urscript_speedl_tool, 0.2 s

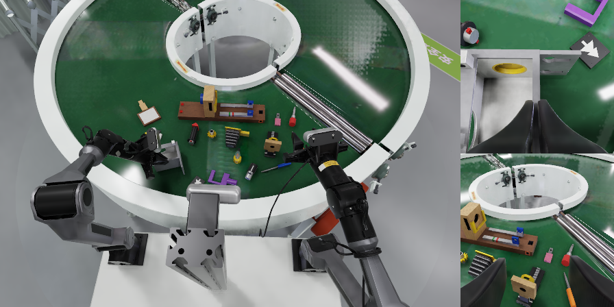R 203 627 391, -19 35 92, 98 -2 21, 53. L -222 844 423, 59 79 14, 26 -2 -96, 6. Camera 921, 1 88 47, 100 -1 0

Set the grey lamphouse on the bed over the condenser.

speedl(in_tool([0.000, 0.000, 0.000, 0.00, 0.00, 0.00]), a=5) # right
rq_move(116) # right
speedl(in_tool([-0.004, 0.001, -0.002, 0.00, 0.00, 0.00]), a=5) # left
rq_move(255) # left
